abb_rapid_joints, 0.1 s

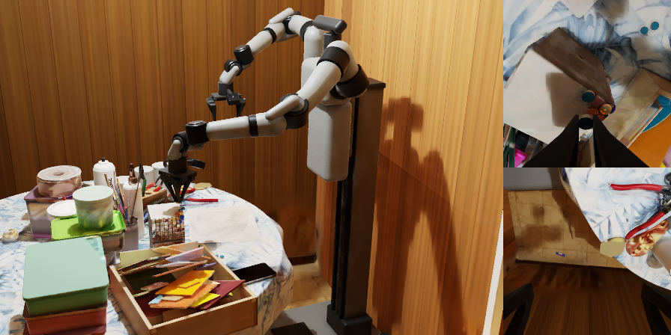R joints -87 94 -89 -136 4 32 -68, 284 -266 314, 0 0 -100, 100 1 0, 89. L joints -53 21 -40 -58 -43 -37 -80, 564 159 191, 3 1 -100, -59 81 -1, 12. Camera 876 1781 889, -30 -89 -34, -95 32 0
T_ROB_R: MoveAbsJ [-87.2,93.5,-88.7,-135.6,3.8,31.9,-68.0], vmax, fine, tool0;
T_ROB_R: g_MoveTo 89.2;
T_ROB_L: MoveAbsJ [-53.1,21.1,-39.8,-57.9,-42.7,-37.1,-79.9], vmax, fine, tool0;
T_ROB_L: g_MoveTo 11.8;

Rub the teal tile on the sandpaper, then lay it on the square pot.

T_ROB_L: MoveAbsJ [-53.0,19.0,-37.8,-54.9,-45.3,-39.0,-78.5], vmax, fine, tool0;
T_ROB_L: g_MoveTo 0.0;
